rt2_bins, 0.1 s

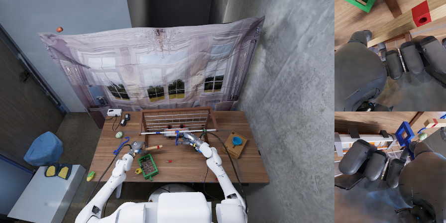R 540 -12 212, -2 71 -70, -100 -1 2, 7, tips -43 -158 226, -45 -173 228, -17 -147 130, 6 -146 128, 25 -145 122. L 503 234 143, 12 -22 -97, 97 22 7, 16, tips -75 152 217, -76 177 217, -37 148 124, -17 150 124, 3 154 118. Camera -89 39 1346, 63 2 -77, 0 -100 -3

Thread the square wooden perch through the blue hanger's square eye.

0 128 128 128 128 128 128 255 128 128 128 128 128 128 128 128 128 128 128 128 128 128 128 130 120 129 128 129 125 255 128 128 128 128 128 128 128 128 128 128 128 128 128 128 128
